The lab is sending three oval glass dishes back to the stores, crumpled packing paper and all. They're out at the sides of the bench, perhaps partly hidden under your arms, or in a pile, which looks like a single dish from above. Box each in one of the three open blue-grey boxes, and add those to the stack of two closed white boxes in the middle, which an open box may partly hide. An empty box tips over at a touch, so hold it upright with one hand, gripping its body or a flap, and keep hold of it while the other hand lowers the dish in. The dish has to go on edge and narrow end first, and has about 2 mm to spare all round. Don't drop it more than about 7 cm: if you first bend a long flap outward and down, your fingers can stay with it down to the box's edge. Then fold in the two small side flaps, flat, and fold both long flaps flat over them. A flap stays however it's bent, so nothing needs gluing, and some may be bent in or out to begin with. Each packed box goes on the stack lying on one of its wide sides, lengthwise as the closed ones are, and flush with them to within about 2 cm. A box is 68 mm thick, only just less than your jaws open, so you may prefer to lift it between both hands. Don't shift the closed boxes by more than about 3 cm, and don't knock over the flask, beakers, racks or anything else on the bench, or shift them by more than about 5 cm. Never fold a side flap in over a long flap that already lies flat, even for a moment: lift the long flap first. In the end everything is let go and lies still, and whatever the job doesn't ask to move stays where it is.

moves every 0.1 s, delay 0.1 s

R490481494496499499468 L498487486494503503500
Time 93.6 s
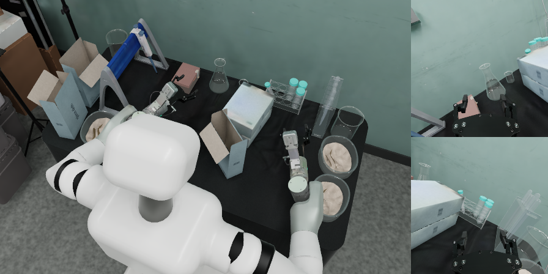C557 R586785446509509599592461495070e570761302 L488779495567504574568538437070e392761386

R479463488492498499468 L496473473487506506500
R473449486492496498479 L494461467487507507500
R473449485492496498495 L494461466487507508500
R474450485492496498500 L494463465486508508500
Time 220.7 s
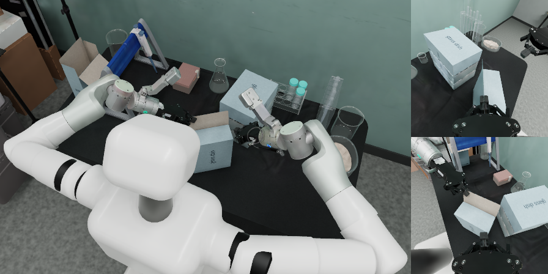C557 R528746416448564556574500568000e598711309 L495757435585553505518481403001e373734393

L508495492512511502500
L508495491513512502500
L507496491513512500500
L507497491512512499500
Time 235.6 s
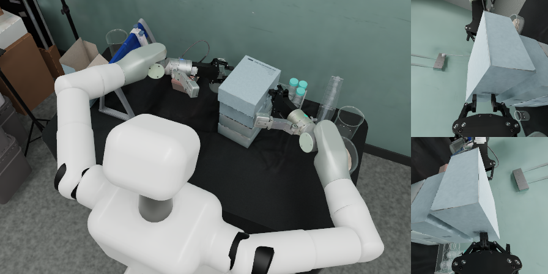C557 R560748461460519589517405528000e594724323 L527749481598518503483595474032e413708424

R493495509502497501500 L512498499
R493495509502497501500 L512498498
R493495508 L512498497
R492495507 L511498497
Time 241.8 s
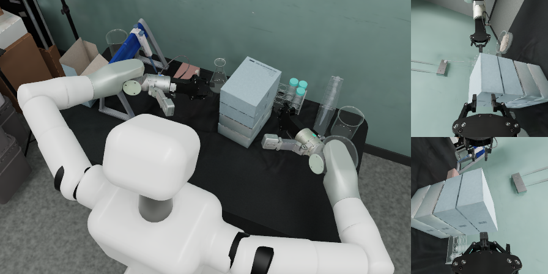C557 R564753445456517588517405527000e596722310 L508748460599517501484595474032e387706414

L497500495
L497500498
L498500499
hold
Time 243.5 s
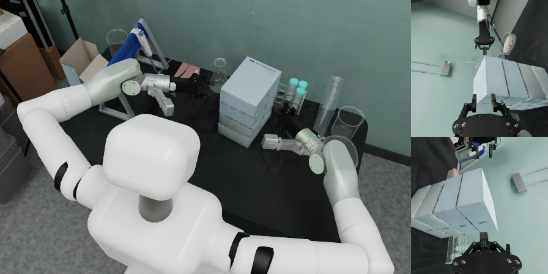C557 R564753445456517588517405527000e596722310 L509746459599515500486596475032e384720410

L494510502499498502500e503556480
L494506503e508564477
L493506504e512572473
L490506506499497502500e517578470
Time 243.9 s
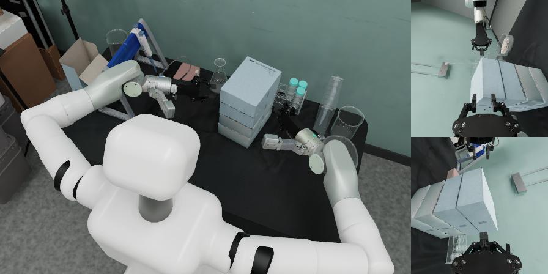C557 R564753445456517588517405527000e596722310 L510746457599516499485596476032e385726409

L487507508499497502500e522584466
L484508510499496502500e528590462
L481509513499495502500e534594458
L478510516499494502500e533589458
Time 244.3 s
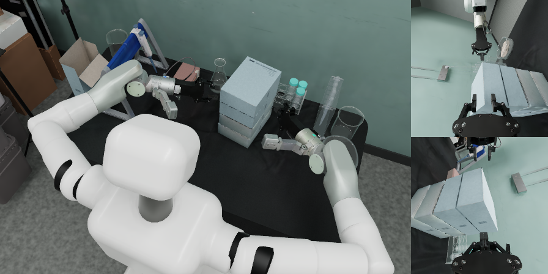C557 R564753445456517588517405527000e596722310 L514745454599516495484596477032e388734408

L474512519498493502500e530582459
L471514521498491502500e526575460
L469515523497491502500e522567461
L467517524497490502500e518560463
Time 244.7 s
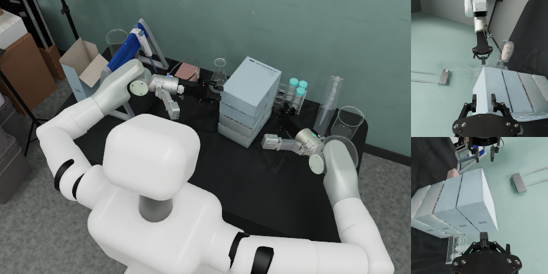C557 R564753445456517588517405527000e596722310 L516743453599515493484596479032e392741406

L466518525497490502500e514552465
L466519525497490502500e510545468
L466519524497490503500
L467520523497491503500
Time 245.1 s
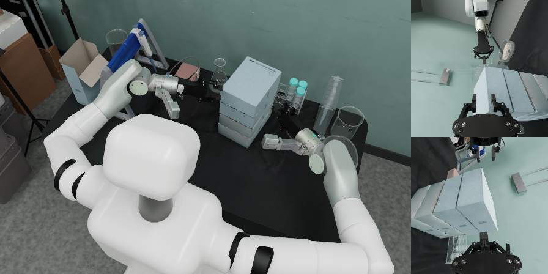C557 R564753445456517588517405527000e596722310 L514744455599514495485596478032e395747404

L473518518498493503500e505526479
L478514515498494503500e508526481
L478514515497493502500
L476515516498493503500
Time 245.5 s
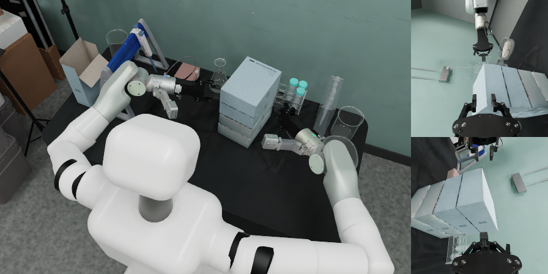C557 R564753445456517588517405527000e596722310 L514744455599514496485596477032e396751401

L475517516498494503500
L481512512498495502500
L488505509499496501500
L492500506
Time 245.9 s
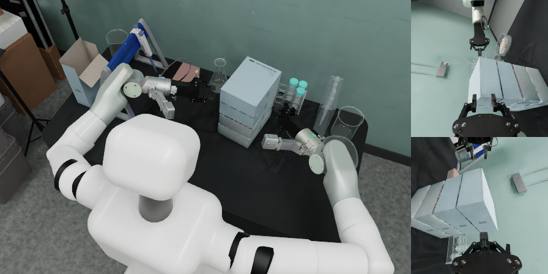C557 R564753445456517588517405527000e596722310 L508748458598517501483595475032e395753399

L496499503
L498500502
hold
hold
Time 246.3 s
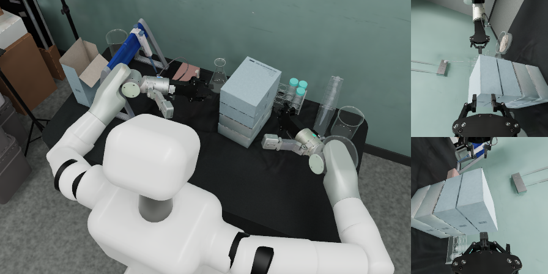C557 R564753445456517588517405527000e596722310 L508748459599517501484595475032e395753398

hold
L489499503494494498507
L479498505489489495507
L472499505488487495505
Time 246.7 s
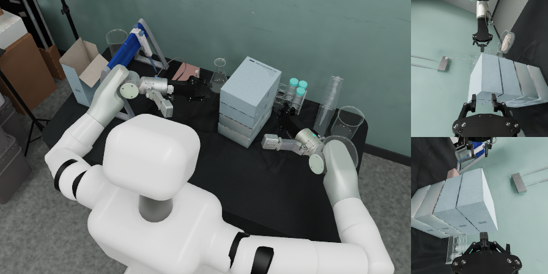C557 R564753445456517588517405527000e596722310 L504747460599514508490594466037e391754394

L471499505488487495500
L468498505488487495500
L465498504488488495500
L476500502493493498500
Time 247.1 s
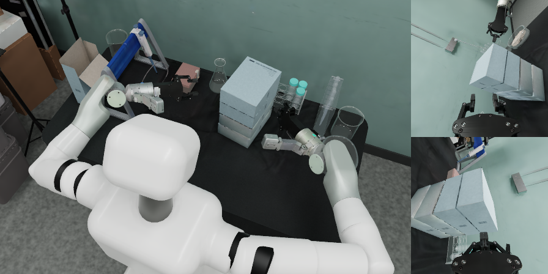C557 R564753445456517588517405527000e596722310 L490746463596509525506586448039e381754384

L476500502494493499500
L469496503492491497500
L466497504492492497500
L466499504493492497500
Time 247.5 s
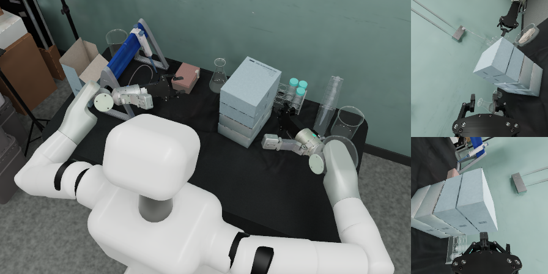C557 R564753445456517588517405527000e596722310 L480744464594508534515580441039e375752376

L464498504493492497500
L463497503492492497500
L476499502495494499500
L476499502495494499500
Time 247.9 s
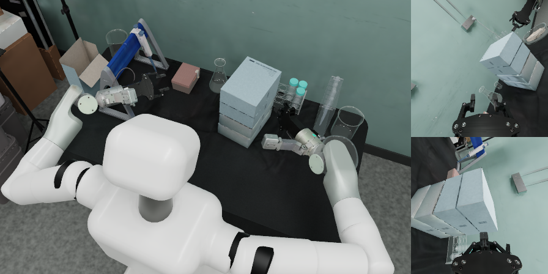C557 R564753445456517588517405527000e596722310 L466743466590508544525572436039e370749367

L469497502493493497500
L463496504492492497500
L476498502495495498500
L476498503496494498500
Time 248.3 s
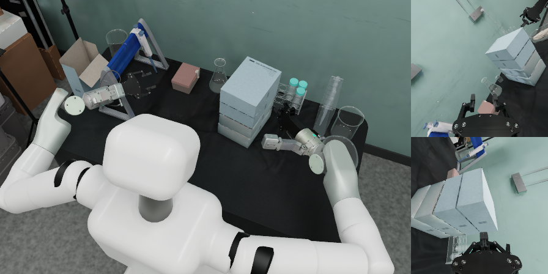C557 R564753445456517588517405527000e596722310 L454742467586509551534565432039e368749360

L469498503493493497500
L463497505492491496500
L476498504495494498500
L476499503495495498500
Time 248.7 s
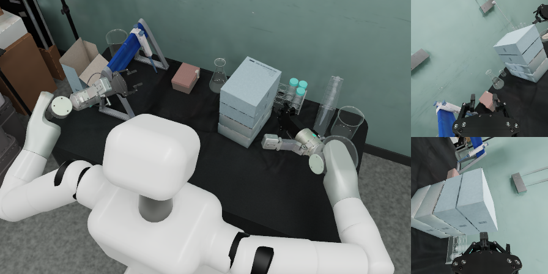C557 R564753445456517588517405527000e596722310 L442741468581511558543557430039e368749355

L469498504493493497500
L462499507492491497500
L476499505495494498500
L476500506496494498500
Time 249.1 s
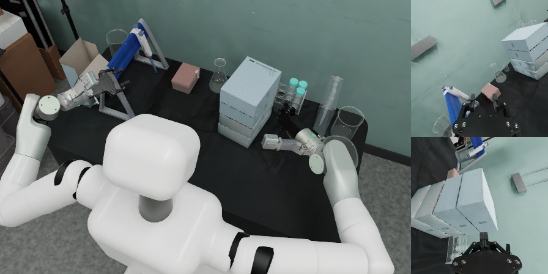C557 R564753445456517588517405527000e596722310 L432741470576513564550550430039e368749352

L469501507493492496500
L462501508492491496500
L475500505495494498500
L476501506495494498500
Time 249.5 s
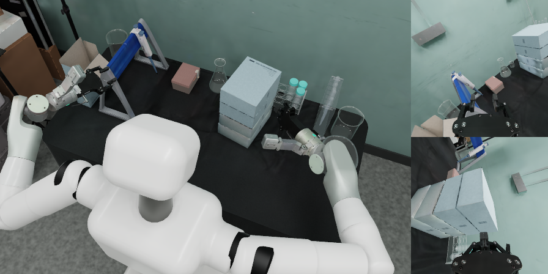C557 R564753445456517588517405527000e596722310 L420741472570516570559542431039e368749350

L470502508493493497500
L463502510492491496500
L476501507495494498500
L477501507495495498500
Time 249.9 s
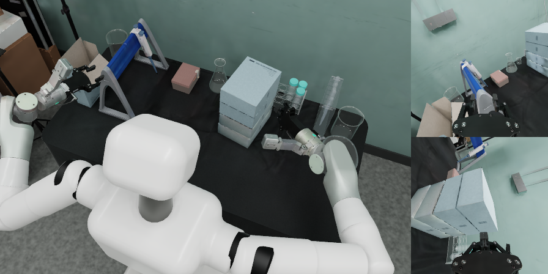C557 R564753445456517588517405527000e596722310 L409742475563520575568532434039e367748350

L470503509493493497500
L463503512493491497500
L477501508495494498500
L478501508495494497500
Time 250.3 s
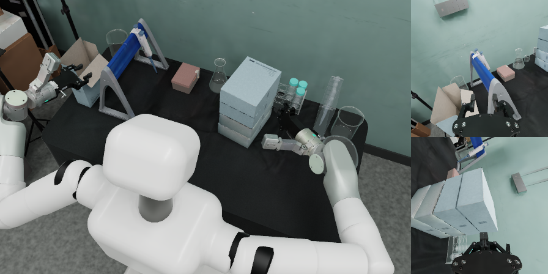C557 R564753445456517588517405527000e596722310 L396744479556526579576522439039e366746351

L471503511494493497500
L464503513493491497500
L477500508495494498500
L478500508495495497500
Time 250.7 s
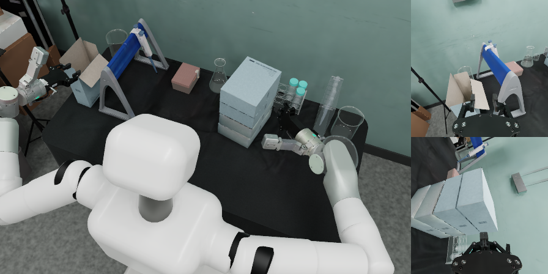C557 R564753445456517588517405527000e596722310 L386745482550530581582515444039e365745354

L471502511493493496500
L466503513493492497500
L477500509496494498500
L482500507496495498500
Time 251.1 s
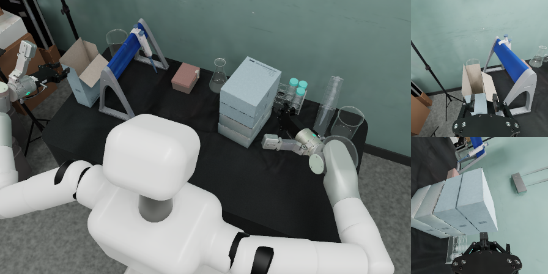C557 R564753445456517588517405527000e596722310 L374747486543536583587506452039e363742357

L483500507496496498500
L483500507497496498500
L486500506498496499500
L489500505498497499500
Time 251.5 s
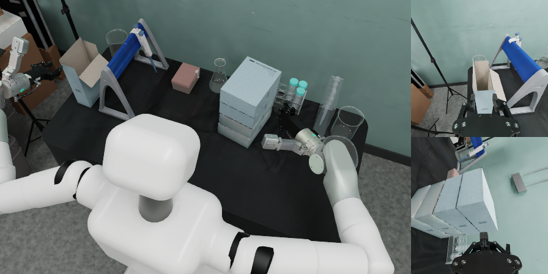C557 R564753445456517588517405527000e596722310 L368748488539539583590502457039e363740360

L491499504498498499500
L492499503498498499500
L493499503
L493499503499498499500
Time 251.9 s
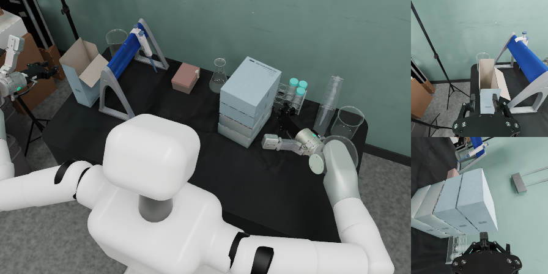C557 R564753445456517588517405527000e596722310 L365749489538541583591500459039e362739361

L493499503
L496499503
L499499502
hold
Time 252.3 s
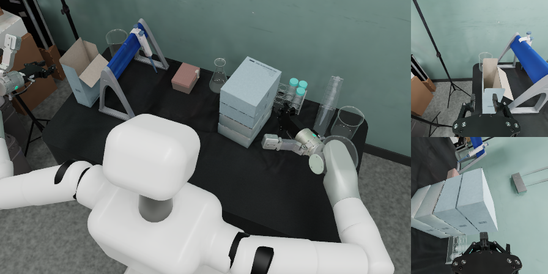C557 R564753445456517588517405527000e596722310 L363748490537541583592499460039e362739363

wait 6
L506504511500500501493
L511509521500501501493
L509507515500501501495
L506506513
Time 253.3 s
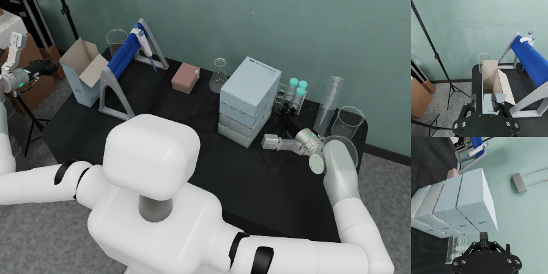C557 R564753445456517588517405527000e596722310 L366751495537542583591500459032e363738366

L507506515
L508507514
L504504509
L503503507
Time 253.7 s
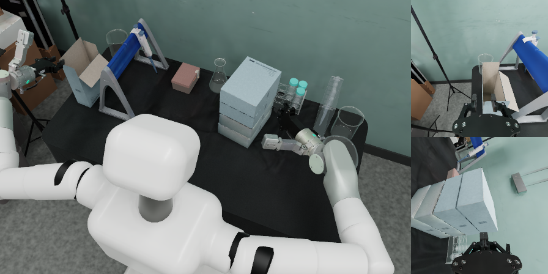C557 R564753445456517588517405527000e596722310 L369753500537542583591500459032e363738370

L503503508
L503504507
L503503506
L503503506
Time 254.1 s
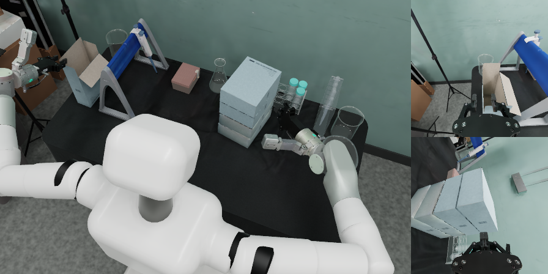C557 R564753445456517588517405527000e596722310 L370755502537542583591500459032e364737372

L503503507
L502503506
L501501503500500500468
L500500501500500500468
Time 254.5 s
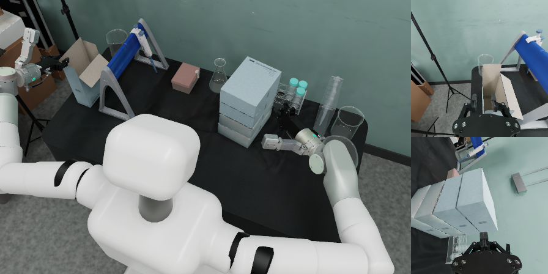C557 R564753445456517588517405527000e596722310 L371756505537542583591500459020e364737374

L500500501500500500481
hold
hold
hold
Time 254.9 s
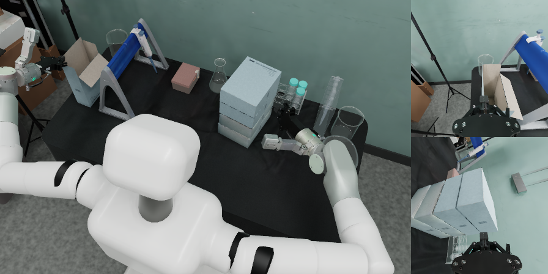C557 R564753445456517588517405527000e596722310 L371755505537542583591500459001e364737373

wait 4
L497491493
L493482486
L489485477
L485495469500500499500
L484500468
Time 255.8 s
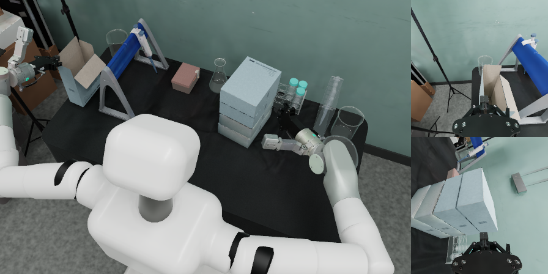C557 R564753445456517588517405527000e596722310 L367750496538541583591500459001e363738368

L483499468499499499500
L484499467
L484499468499500499500
L484499467
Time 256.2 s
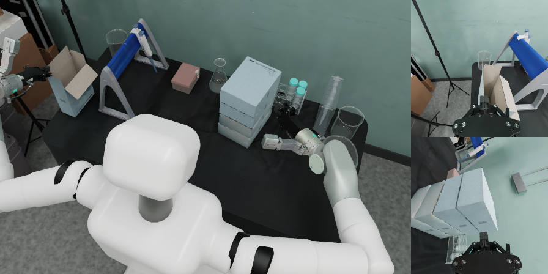C557 R564753445456517588517405527000e596722310 L361750482539542582591498458001e363741357

L484499466500500499500
L486500468500499498500
L495500468499500498500
L505499465498502498500
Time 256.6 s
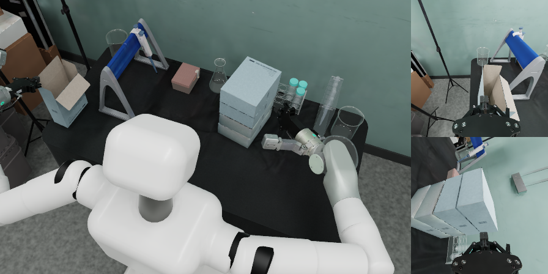C557 R564753445456517588517405527000e596722310 L358750469541541581590494458001e364742348

L505499475
L513500481499502498500
L524500480498503497500
L527500479498504497500e504499479
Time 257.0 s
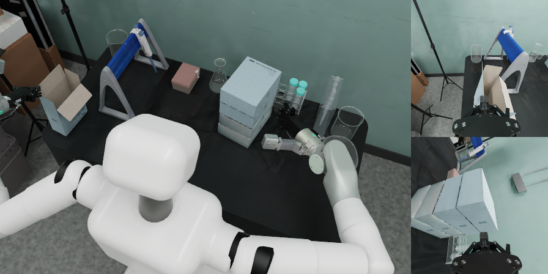C557 R564753445456517588517405527000e596722310 L363750462544542579589491455001e365743341

L528499481499504497500e503497479
L529502481498504498500
L531502480497504498500
L521501487498502498500
